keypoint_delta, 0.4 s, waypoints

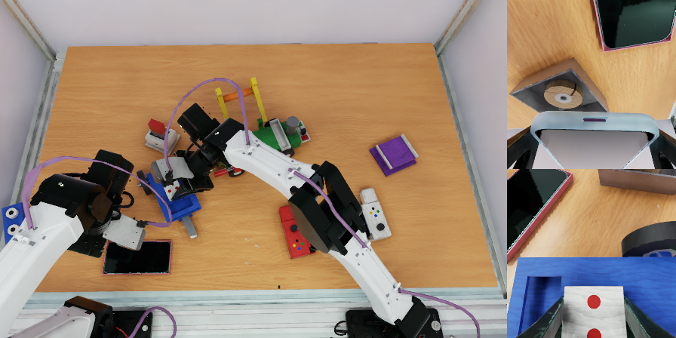R -183 807 296, -67 66 -34, -46 -1 89, 36. L -323 739 191, -37 92 10, -22 2 -98, 75. Camera 863, 1 92 40, 100 -1 0

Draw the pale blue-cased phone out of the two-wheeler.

R510499505498505515510507497 L465508564524506501496502483
